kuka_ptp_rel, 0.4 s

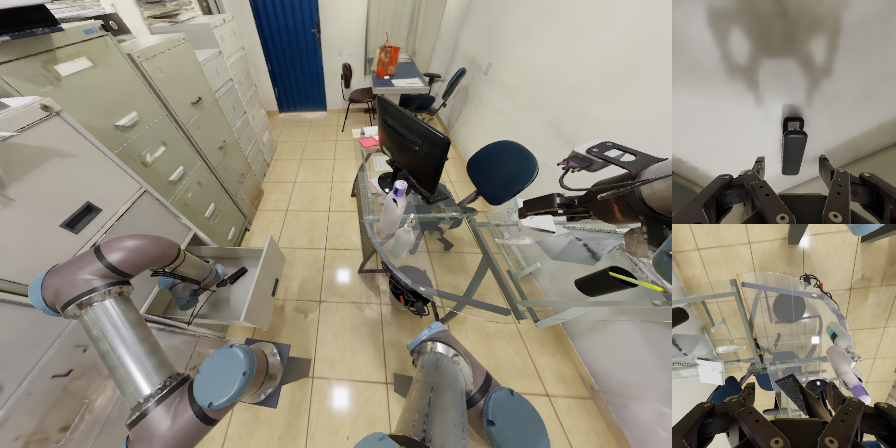R joints 44 -127 111 -95 -71 -40, 370 -369 433, 48 -2 -88, 3 100 -1, 87. L joints 141 -21 100 -172 -119 83, 369 765 -273, 42 -27 -87, 54 84 0, 69. Camera 57 26 771, 58 12 -80, 13 -99 -5

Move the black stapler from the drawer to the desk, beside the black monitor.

R: GRIP(87.6)
L: PTP_REL {A1 -0.97, A2 2.56, A3 -1.82, A4 -1.02, A5 0.04, A6 -0.95}
L: GRIP(69.6)
